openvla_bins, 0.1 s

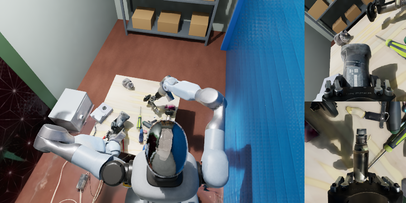R -15 4 1428, -47 39 79, -73 34 -60, 35. L -238 147 1324, -2 -47 88, 70 63 35, 63. Camera 1275, -2 -55 -83

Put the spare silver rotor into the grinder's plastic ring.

125 127 124 126 127 142 0 128 128 128 128 128 128 56
